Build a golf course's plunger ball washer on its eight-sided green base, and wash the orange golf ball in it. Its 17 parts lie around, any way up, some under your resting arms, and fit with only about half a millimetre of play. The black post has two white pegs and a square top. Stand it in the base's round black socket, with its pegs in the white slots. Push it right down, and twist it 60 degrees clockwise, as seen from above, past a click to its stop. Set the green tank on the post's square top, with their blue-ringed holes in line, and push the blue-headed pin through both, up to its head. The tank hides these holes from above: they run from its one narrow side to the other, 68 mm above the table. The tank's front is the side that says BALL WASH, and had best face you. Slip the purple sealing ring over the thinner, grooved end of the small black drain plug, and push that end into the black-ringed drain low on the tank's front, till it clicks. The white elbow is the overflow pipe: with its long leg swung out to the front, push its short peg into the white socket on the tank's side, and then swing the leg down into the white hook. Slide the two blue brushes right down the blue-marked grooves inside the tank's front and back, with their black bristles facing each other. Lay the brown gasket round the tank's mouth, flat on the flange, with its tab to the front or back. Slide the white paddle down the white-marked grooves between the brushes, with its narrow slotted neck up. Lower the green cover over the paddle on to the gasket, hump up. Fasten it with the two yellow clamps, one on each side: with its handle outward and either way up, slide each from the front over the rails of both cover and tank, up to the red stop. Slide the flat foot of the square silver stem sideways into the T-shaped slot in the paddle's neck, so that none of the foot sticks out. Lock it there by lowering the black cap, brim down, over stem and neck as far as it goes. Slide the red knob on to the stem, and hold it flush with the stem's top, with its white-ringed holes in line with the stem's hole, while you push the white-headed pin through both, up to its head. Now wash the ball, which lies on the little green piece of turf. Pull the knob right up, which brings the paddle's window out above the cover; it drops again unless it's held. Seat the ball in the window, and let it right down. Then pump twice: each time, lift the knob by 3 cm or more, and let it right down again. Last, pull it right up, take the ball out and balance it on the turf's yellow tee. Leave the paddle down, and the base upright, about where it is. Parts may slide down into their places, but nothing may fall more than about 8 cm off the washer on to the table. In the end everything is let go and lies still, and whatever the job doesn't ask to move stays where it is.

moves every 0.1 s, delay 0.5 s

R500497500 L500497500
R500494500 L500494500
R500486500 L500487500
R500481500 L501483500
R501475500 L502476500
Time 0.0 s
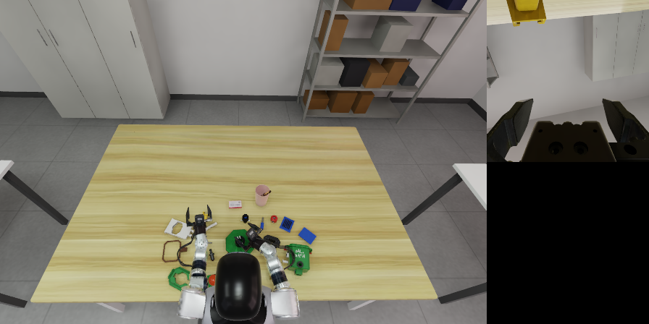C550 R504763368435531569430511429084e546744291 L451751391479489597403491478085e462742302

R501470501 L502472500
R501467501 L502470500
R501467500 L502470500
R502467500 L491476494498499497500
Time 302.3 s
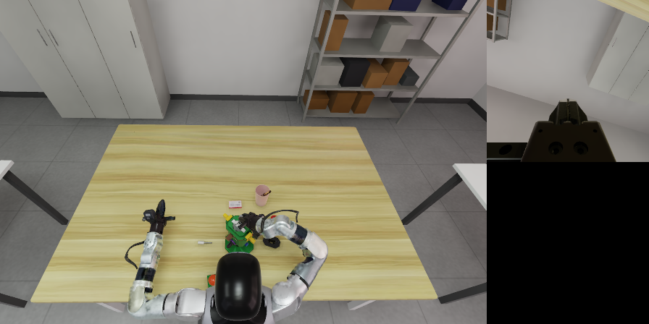C550 R501716360448564557573499568012e564694320 L422713377497490599406533501000e423718285

R498501498
R500501501
R503501503
R505502504
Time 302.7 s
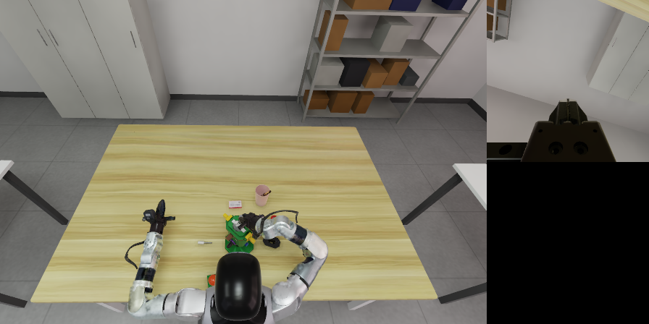C550 R501716360448564557574499568012e564694320 L422713377497490599406533501000e423718285

R506504505499500499490
R506504504
R507505505499500498490
R509506506
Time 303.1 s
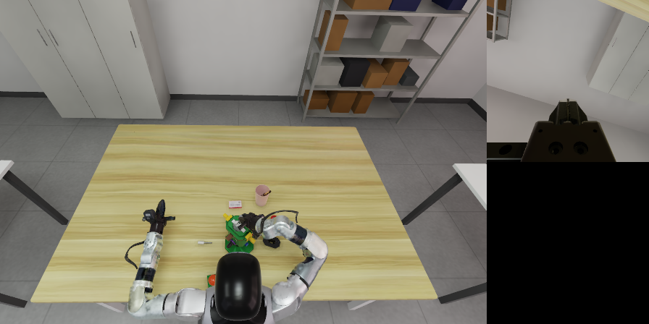C550 R501716360448564557573499569012e564694320 L422713377497490599406533501000e423718285

R509504507499501498490
R507502505
R505500504
R504500503
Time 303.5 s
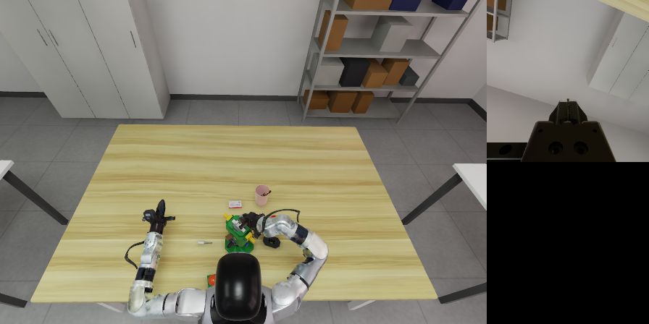C550 R501717360446565554571500571012e565694320 L422713377497490599406533501000e423718285

R504500503
R504500504
R503500503
R503500503
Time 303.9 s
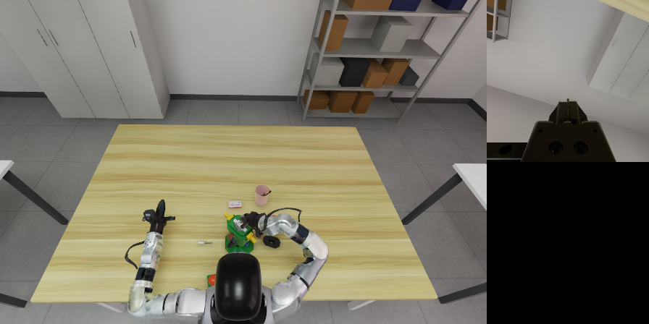C550 R503718361446566552570501571012e565695320 L422713377497490599406533501000e423718285

R501500501
hold
hold
hold
hold
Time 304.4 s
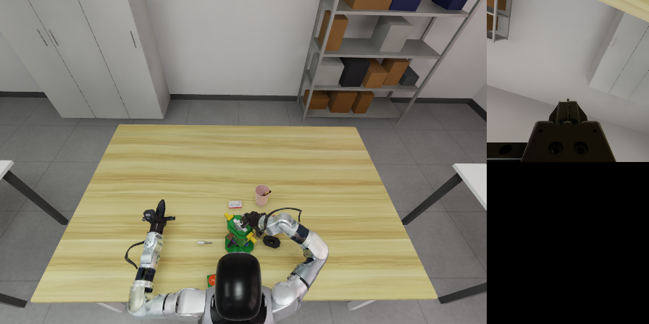C550 R503718361447566553571500571012e565694319 L422713377497490599406533501000e423718285

hold
hold
hold
hold
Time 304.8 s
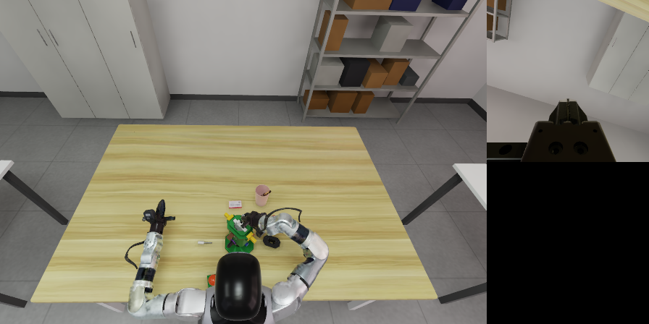C550 R504718362448566553571500570012e565695319 L422713377497490599406533501000e423718285

R498500498501500501490
R497501497502501502490
R497501497
R497499497
R498499497
R497499497
R496499496
R496500496
R495500495
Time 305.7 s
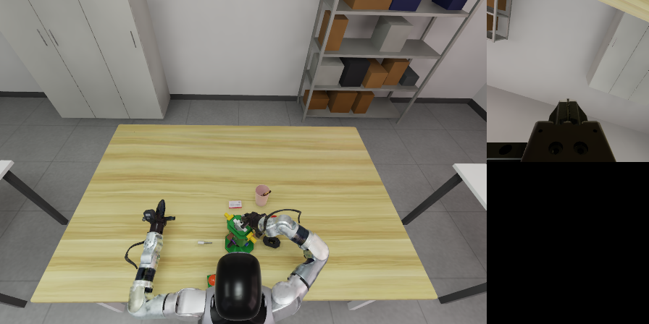C550 R503719362448565555572500569012e565696319 L422713377497490599406533501000e423718285

R495500495
R494499494
R493498493
R495499494
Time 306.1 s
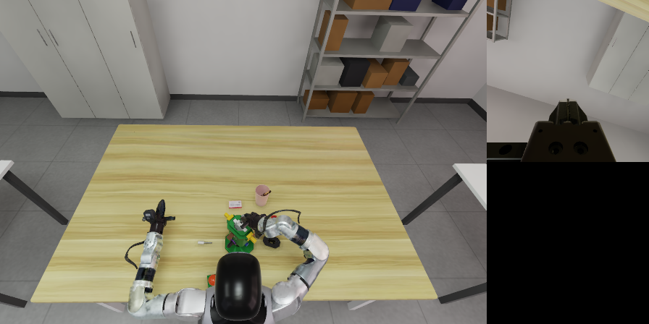C550 R503718361448564556573500568012e565696319 L422713377497490599406533501000e423718285

R495499494
R495500495
R495500495
R495500495
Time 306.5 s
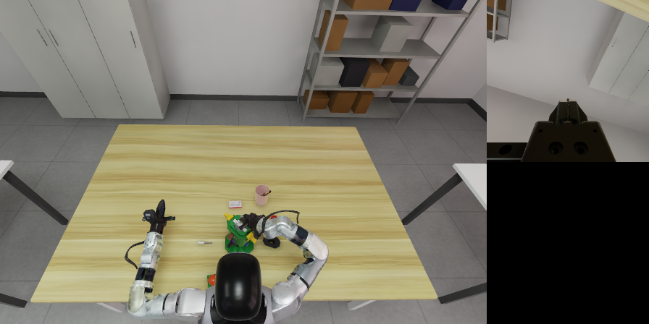C550 R502718360448564556573499568012e565696319 L422713377497490599406533501000e423718285

R495500495
R495500496
R495500496
R496500496
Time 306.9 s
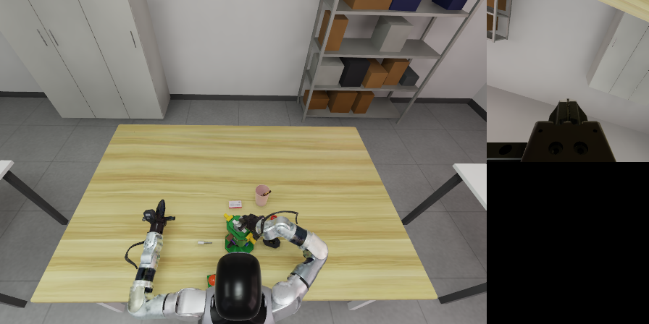C550 R501718359449564557573499568012e565695320 L422713377497490599406533501000e423718285

R496499496
R498499498
hold
hold
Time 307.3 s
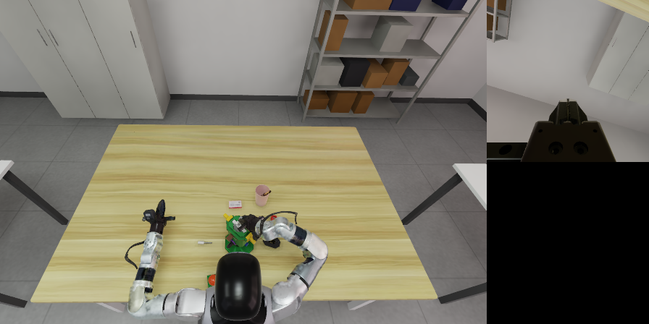C550 R501718359449564557574499568012e565695320 L422713377497490599406533501000e423718285

hold
R500500500500500500514
R500500500500500500511
R500500500500500500508
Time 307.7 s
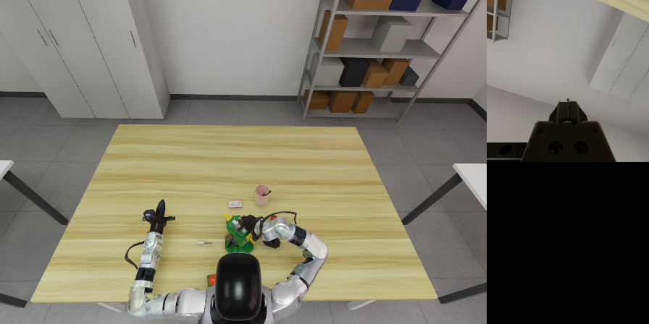C550 R500718358448565556573499569012e564695320 L422713377497490599406533501000e423718285

hold
hold
hold
hold
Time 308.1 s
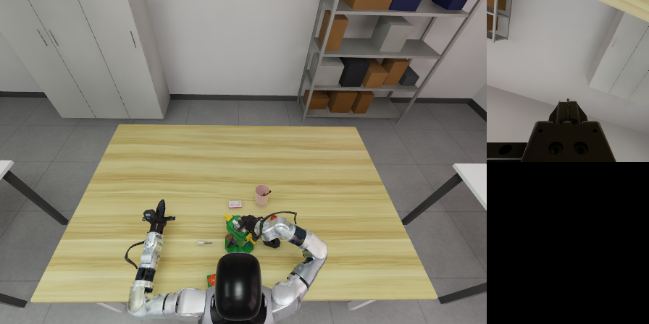C550 R500718358447564556572500569018e564695320 L422713377497490599406533501000e423718285

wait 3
R500508500497499498512
R500516501495499496512
R501521501493498495507
R503519503494499495500
R503516503495500495500
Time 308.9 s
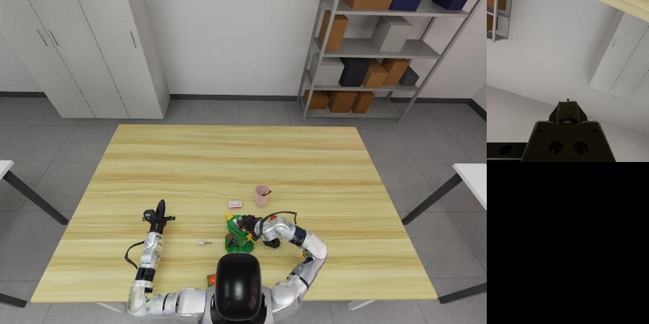C550 R500718358447564555572500569022e564695320 L422713377497490599406533501000e423718285

R502510502497500497500
R502508502498500498500
R501507502499500498500
R501509503498500497500
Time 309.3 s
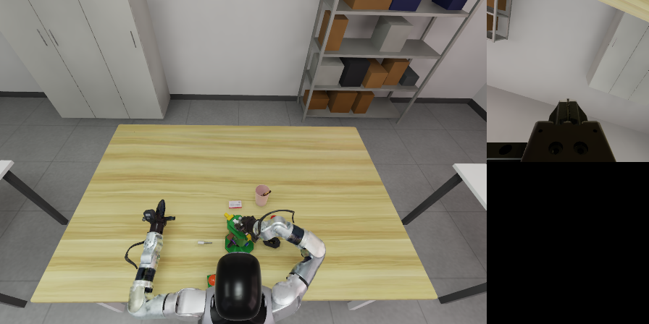C550 R499722357448569550570501571033e563696321 L422713377497490599406533501000e423718285

R501510502497500497500
R502509503497500497500
R502507501
R502503502500500499475
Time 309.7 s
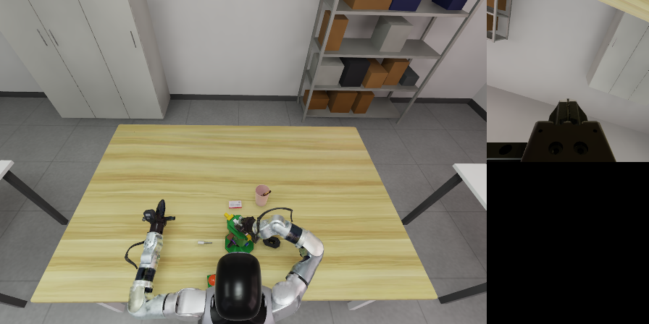C550 R500726357450573546569502572033e562697322 L422713377497490599406533501000e423718285

R501500502501500500475
R501500501501500500486
R500500500500500500493
R500500501500500500493
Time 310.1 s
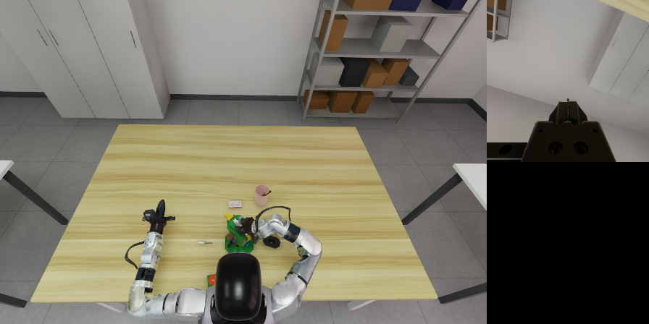C550 R500729357452576543569503572033e561697323 L422713377497490599406533501000e423718285

R501500501500501500494
hold
hold
hold
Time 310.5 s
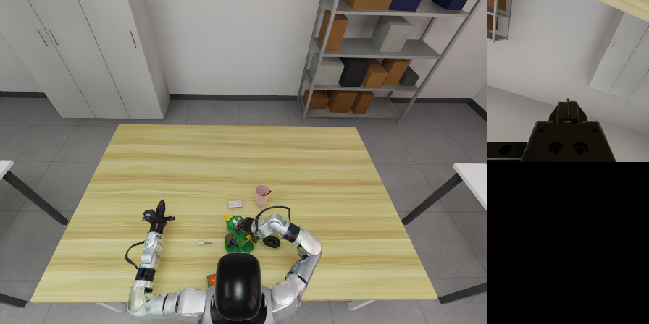C550 R500730358452576543569502572016e561697323 L422713377497490599406533501000e423718285

hold
hold
hold
R500500500500500500514
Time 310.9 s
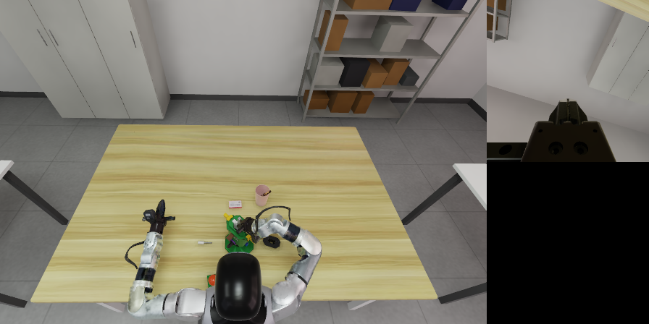C550 R500730358452576544569502572016e561697323 L422713377497490599406533501000e423718285

R500500500500500500511
R500500500500500500507
hold
hold
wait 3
